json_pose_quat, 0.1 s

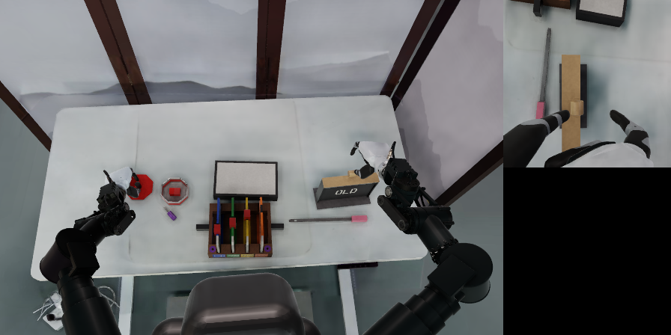R 528 -325 203, 4 35 -94, 99 11 8, 46, tips -32 124 186, -37 184 193, -34 130 137, -57 132 135, -75 133 133. L 539 325 21, 13 -46 -88, 97 25 2, 29, tips 48 127 182, 54 172 190, 48 129 136, 70 131 131, 89 132 128. Camera 1 -12 1275, 43 -2 -90, -1 -100 2
{"right": {"position": [0.528, -0.325, 0.203], "rotation": [0.103, -0.650, -0.738, -0.148], "gripper": 0.046, "thumb": [-0.032, 0.124, 0.186], "index": [-0.037, 0.184, 0.193], "middle": [-0.034, 0.130, 0.137], "ring": [-0.057, 0.132, 0.135], "little": [-0.075, 0.133, 0.133]}, "left": {"position": [0.539, 0.325, 0.021], "rotation": [0.199, 0.596, 0.765, -0.144], "gripper": 0.029, "thumb": [0.048, 0.127, 0.182], "index": [0.054, 0.172, 0.190], "middle": [0.048, 0.129, 0.136], "ring": [0.070, 0.131, 0.131], "little": [0.089, 0.132, 0.128]}}

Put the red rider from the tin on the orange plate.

{"right": {"gripper": 0.050}, "left": {"position": [0.538, 0.324, 0.053], "gripper": 0.034, "thumb": [0.048, 0.128, 0.182]}}
